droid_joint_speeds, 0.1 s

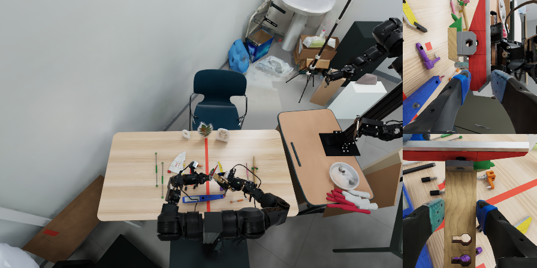R joints 25 50 -67 80 35 22 19, 289 -69 135, 44 82 -36, 88 -48 0, 32. L joints -8 -13 12 91 -74 -5 71, 271 -24 186, 18 -89 -41, -26 -45 86, 23. Camera -97 46 1329, 49 -3 -87, -4 -100 1

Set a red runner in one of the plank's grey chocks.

[0.00, 0.01, 0.00, 0.00, -0.01, 0.00, -0.02, 1.00, 0.00, 0.01, 0.00, -0.02, 0.01, -0.01, -0.01, 1.00]
